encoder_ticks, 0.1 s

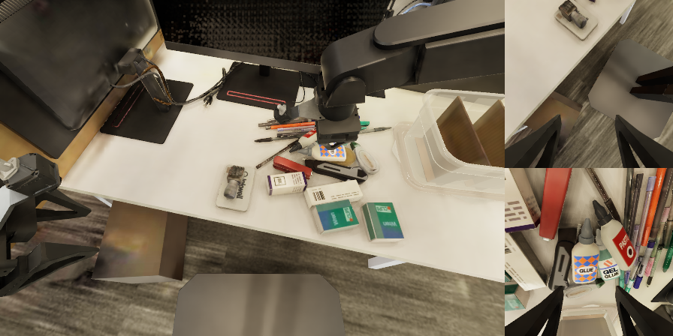R joints -90 30 115 -103 -71 11 75, 513 -134 95, 12 -19 -97, 99 0 12, 54. L joints -38 -68 27 145 72 -19 -68, 292 243 171, 24 -43 -87, -87 -50 0, 56. Torso joints 100. Base. Camera 219 26 461, 50 0 -87, 0 -100 0
1021,2391,3351,871,1239,2177,2903,54,1621,1273,2353,3694,2869,1837,1276,56,100,0,0,2048

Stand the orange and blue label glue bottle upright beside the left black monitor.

1030,2391,3360,878,1241,2172,2888,56,1621,1273,2353,3694,2869,1837,1276,57,100,0,0,2048
